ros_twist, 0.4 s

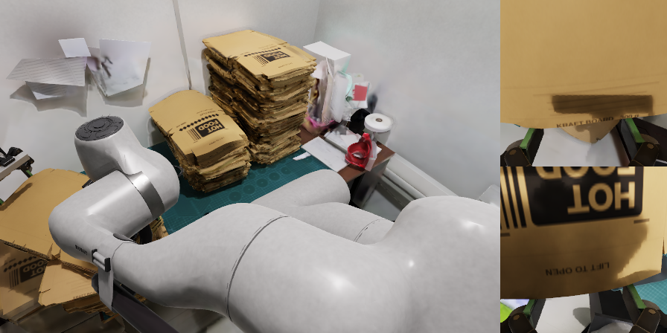R 288 -109 203, 10 3 -99, 30 -95 0, 91. L 677 19 201, -7 -2 -100, -31 95 0, 91. Camera -122 4 795, 42 -55 -72, -79 -61 0

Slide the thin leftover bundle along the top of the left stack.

right_twist: {linear: {x: -0.065, y: 0.021, z: 0.001}, angular: {x: 0.03, y: -0.05, z: 0.10}}
right_gripper: {position: 0.091}
left_twist: {linear: {x: -0.062, y: 0.023, z: -0.008}, angular: {x: 0.01, y: 0.00, z: 0.06}}
left_gripper: {position: 0.091}
